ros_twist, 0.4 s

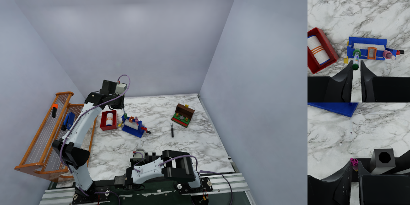R 166 14 75, 93 -9 -35, -10 -99 -3, 11. L 434 112 270, 62 -28 -73, -40 -92 1, 11. Camera -111 -68 879, 67 -4 -74, -8 -100 -2

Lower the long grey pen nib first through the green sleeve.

right_twist: {linear: {x: -0.002, y: 0.004, z: -0.024}, angular: {x: -0.07, y: 0.00, z: 0.00}}
right_gripper: {position: 0.009}
left_twist: {linear: {x: -0.002, y: 0.000, z: -0.035}, angular: {x: 0.00, y: 0.04, z: 0.00}}
left_gripper: {position: 0.009}
